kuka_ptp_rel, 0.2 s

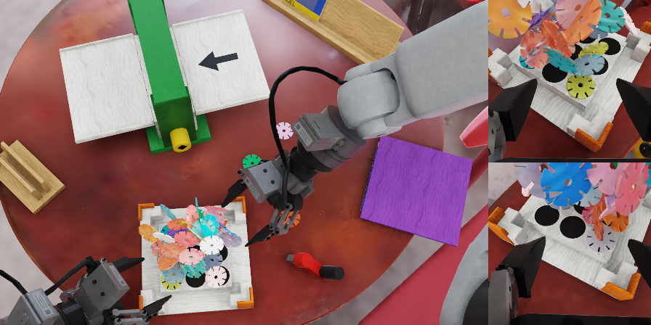R joints -125 -24 42 108 53 18 -24, 324 -188 73, 12 72 -68, 98 -17 0, 74. L joints 18 -40 46 -106 -33 14 36, 339 -34 71, -3 -80 -60, -100 4 0, 73. Camera 93 -8 971, 31 -26 -91, -65 -76 0

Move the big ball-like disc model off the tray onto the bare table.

R: PTP_REL {A1 -5.95, A2 -3.45, A3 3.03, A4 -1.26, A5 0.76, A6 1.26, A7 3.65}
R: GRIP(73.6)
L: PTP_REL {A1 0.76, A2 -2.28, A3 0.79, A4 2.06, A5 1.14, A6 -0.61, A7 -0.98}
L: GRIP(73.5)
